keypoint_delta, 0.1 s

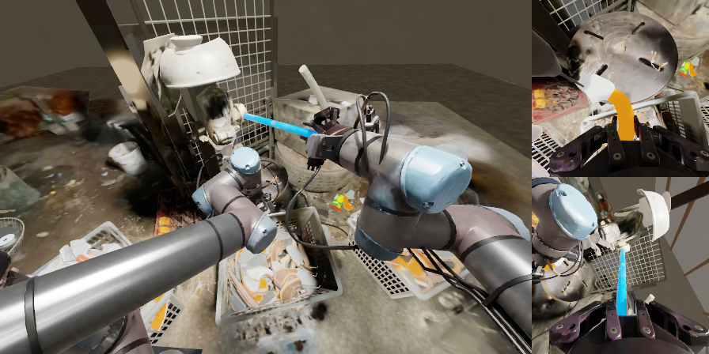R 107 238 427, -33 26 91, 18 -93 33, 31. L -63 567 426, -1 97 25, 100 2 -3, 35. Camera 1016, -2 69 72, 100 3 0

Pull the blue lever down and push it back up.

R498466502506523491502516501 L500500500465500501535501499
